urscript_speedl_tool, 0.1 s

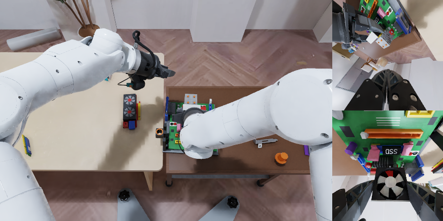R 93 707 425, 4 70 71, -100 0 6, 64. L 17 579 500, 70 65 28, -60 34 72, 0. Camera 814, 0 86 51, 100 0 0

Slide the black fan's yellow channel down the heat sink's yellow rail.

speedl(in_tool([0.014, 0.001, 0.019, 0.00, 0.00, 0.00]), a=5) # right
rq_move(185) # right
speedl(in_tool([0.000, 0.000, 0.000, 0.00, 0.00, 0.00]), a=5) # left
rq_move(255) # left
